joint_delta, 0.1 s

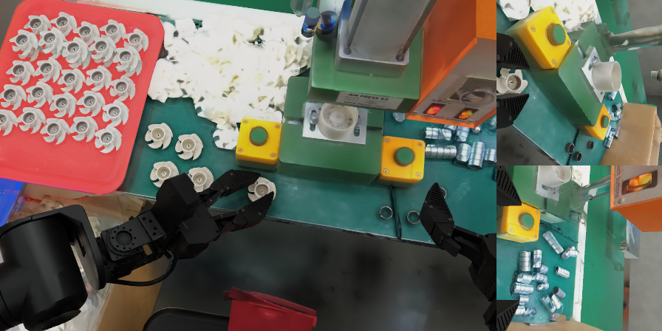R joints 30 -25 -17 -159 -56 62 -28, 381 -231 138, 82 13 -56, 14 -99 -2, 108. L joints 11 59 -32 -132 38 21 8, 350 59 33, 61 -61 -50, -71 -70 0, 32. Camera 157 41 770, 30 5 -95, 17 -98 0

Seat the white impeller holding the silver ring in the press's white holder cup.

L500500500500500497498496
